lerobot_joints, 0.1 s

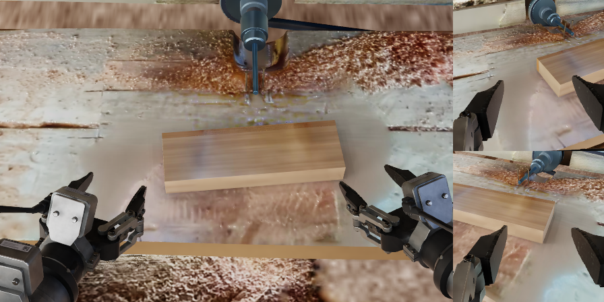R joints -53 37 11 115 56 -28 7, 585 -181 81, 84 39 -38, 42 -91 0, 64. L joints 48 -49 0 -122 -55 33 -30, 574 123 86, 89 -27 -37, -29 -96 1, 64. Camera 107 -8 814, 58 0 -82, 0 -100 0
{"right_j1.pos": -53.1, "right_j2.pos": 37.2, "right_j3.pos": 11.2, "right_j4.pos": 114.7, "right_j5.pos": 56.2, "right_j6.pos": -28.5, "right_j7.pos": 6.8, "right_grip.pos": 63, "left_j1.pos": 48.0, "left_j2.pos": -48.7, "left_j3.pos": -0.3, "left_j4.pos": -121.5, "left_j5.pos": -54.8, "left_j6.pos": 33.0, "left_j7.pos": -30.2, "left_grip.pos": 64}

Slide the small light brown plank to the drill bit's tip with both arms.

{"right_j1.pos": -45.0, "right_j2.pos": 35.5, "right_j3.pos": 3.9, "right_j4.pos": 107.1, "right_j5.pos": 55.7, "right_j6.pos": -27.3, "right_j7.pos": -1.0, "right_grip.pos": 50, "left_j1.pos": 41.6, "left_j2.pos": -49.9, "left_j3.pos": 6.9, "left_j4.pos": -116.7, "left_j5.pos": -55.7, "left_j6.pos": 33.5, "left_j7.pos": -28.9, "left_grip.pos": 50}
